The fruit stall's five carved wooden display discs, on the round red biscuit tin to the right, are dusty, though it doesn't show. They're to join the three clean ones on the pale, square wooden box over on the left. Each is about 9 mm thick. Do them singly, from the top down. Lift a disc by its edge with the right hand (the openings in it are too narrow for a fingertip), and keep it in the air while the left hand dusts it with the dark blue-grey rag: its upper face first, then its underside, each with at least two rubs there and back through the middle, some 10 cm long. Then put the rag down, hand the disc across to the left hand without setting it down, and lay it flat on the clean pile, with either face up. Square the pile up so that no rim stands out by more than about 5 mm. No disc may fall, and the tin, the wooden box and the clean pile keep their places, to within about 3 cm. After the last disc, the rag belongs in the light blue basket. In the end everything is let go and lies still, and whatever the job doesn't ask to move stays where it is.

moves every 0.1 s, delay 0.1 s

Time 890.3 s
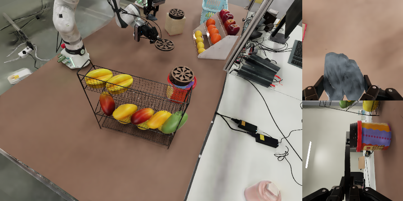C554 R524670499566501425497600498011e431568508 L509680591499600500424499435075e512551693

R477506537501493497490 L509482478500485499490
R477508538501493497490 L511487476500485499490
R478510539502493497490 L512491473500485500490
R478510538502493497490 L513495472500486500490
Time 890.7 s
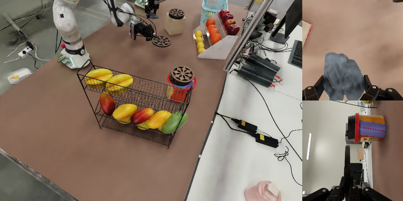C554 R519673511573501431497600498011e430569512 L511675586499600499433499426075e512551692

R478511539502493497490 L515499470500486499490
R478511539501492497490 L515501469501486499490
R479511538501492497490 L515503469501486498490
R480510539501492497490 L515503468501486498490
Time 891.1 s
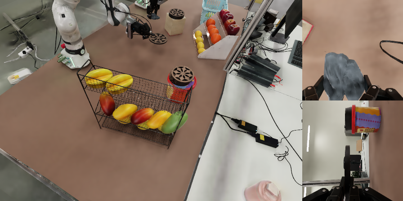C554 R514676522578501438497600498011e430571516 L513674581498600499442498419075e514553689

R481510540502492497490 L515504468501486498490
R482509540502492497490 L514504469501486497490
R483508542502492497490 L514504468500489497490
R484506543501492497490 L514504468500491497490
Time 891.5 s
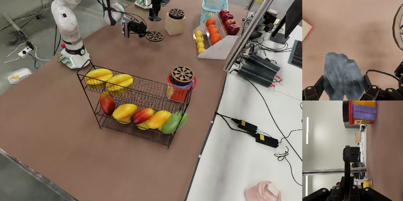C554 R506680536584502446497600498011e429573522 L516675575497600500453498412075e518556683

R486505541501492496490 L514504469500493497490
R491503531502494496490 L513504475501495497490
R493501527502494496490 L510503481501496497490
R495500523502495497490 L508503486501497497490
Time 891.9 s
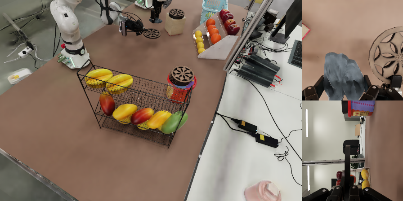C554 R502682546588501452497600498011e428576526 L518676570497600500456498410075e520558679

R496499521502495497490 L507502489500497496490
R496498520501496497490 L507501490500498496490
R497497518501496497490 L508501491500498496490
R497497515501497497490 L506501492500498497490
